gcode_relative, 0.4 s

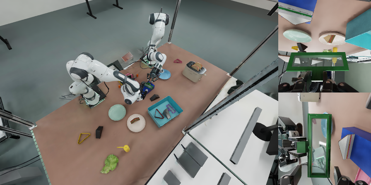R 367 -25 241, -32 87 -37, 2 -39 -92, 59. L 400 25 266, 25 -88 -40, 94 31 -11, 22. Camera 871 -572 1204, -40 38 -83, 68 73 0

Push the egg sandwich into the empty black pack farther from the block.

T1 G91 G1 X20.4 Y-60.0 Z21.8 A-0.3 B0.0 C-0.2 S61.0
T2 G91 G1 X-0.3 Y-0.3 Z-0.1 A0.0 B0.0 C0.0 S0.4
